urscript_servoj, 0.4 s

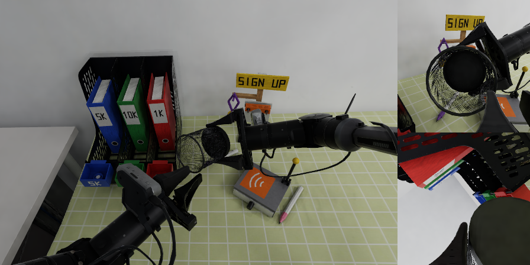R joints 17 113 -67 91 58 -1, 371 3 165, 15 93 -33, -61 -17 -77, 84. L joints -47 76 -17 -7 -48 -5, 254 59 206, 74 -66 -12, -65 -75 13, 26. Camera 23 24 591, 67 4 -74, 0 -100 -5
servoj([0.2883, 1.9675, -1.1774, 1.5895, 1.0172, -0.0261]) # right
rq_move(41) # right
servoj([-0.8271, 1.3236, -0.2898, -0.1179, -0.8382, -0.0899]) # left
rq_move(187) # left

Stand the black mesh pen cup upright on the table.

servoj([0.2892, 1.9655, -1.1808, 1.5868, 1.0357, -0.0173]) # right
rq_move(70) # right
rq_move(189) # left
